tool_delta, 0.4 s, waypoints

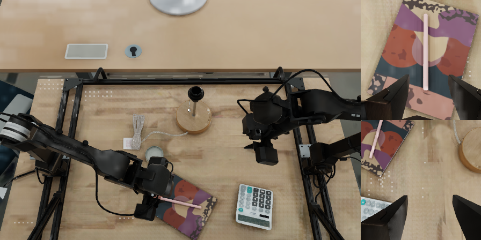R 200 799 320, -47 88 0, 1 0 100, 44. L -54 922 184, 46 88 -10, -22 1 -98, 39. Camera 1031, 0 90 43, 100 0 0

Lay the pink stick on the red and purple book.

R500500500500500500501 L502500474500500500501
